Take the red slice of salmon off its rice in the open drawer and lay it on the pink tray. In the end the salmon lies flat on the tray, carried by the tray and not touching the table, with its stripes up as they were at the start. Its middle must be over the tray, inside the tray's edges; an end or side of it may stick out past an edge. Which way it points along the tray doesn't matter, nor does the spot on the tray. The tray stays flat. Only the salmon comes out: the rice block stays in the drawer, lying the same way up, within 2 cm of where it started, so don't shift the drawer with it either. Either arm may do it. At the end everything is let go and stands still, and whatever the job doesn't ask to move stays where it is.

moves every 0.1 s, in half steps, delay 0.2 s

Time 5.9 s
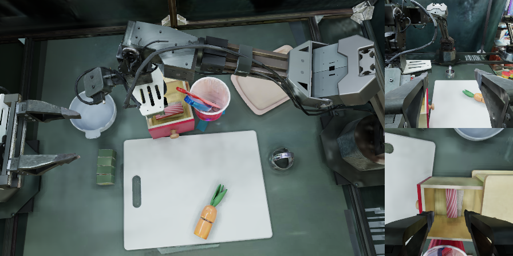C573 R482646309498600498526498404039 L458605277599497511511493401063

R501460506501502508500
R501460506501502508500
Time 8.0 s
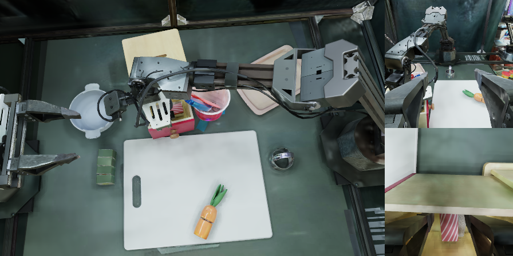C573 R486670311508600501527499404039 L458605277599497511511493401063

R496484498
R496484498
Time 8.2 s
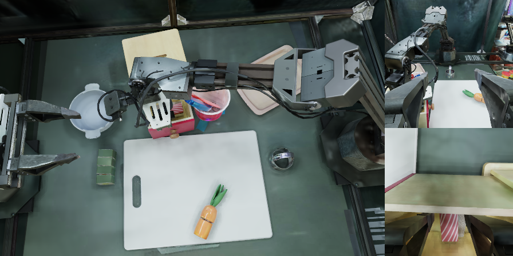C573 R486670311507600502527500404039 L458605277599497511511493401063

R496484498
R496484498
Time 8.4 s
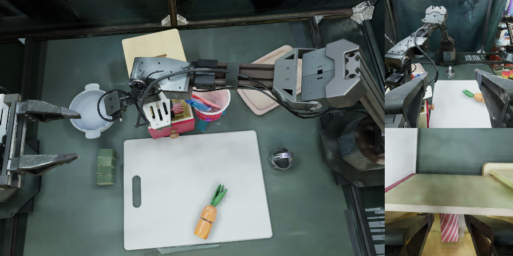C573 R486670311507600502527500404039 L458605277599497511511493401063

R496484498
R496484498
R496484498
R496484498
R496484498
R496476498500500504476
R496468498500500504476
R496468498500502504486
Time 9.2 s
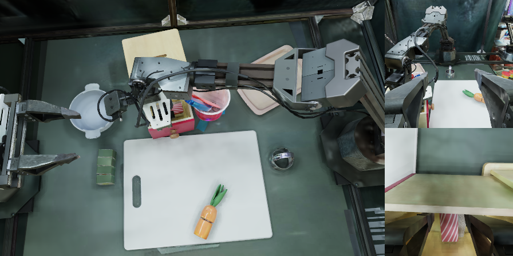C573 R485670311507600502527500404034 L458605277599497511511493401063

R496470498500500504491
R494458497499500506491
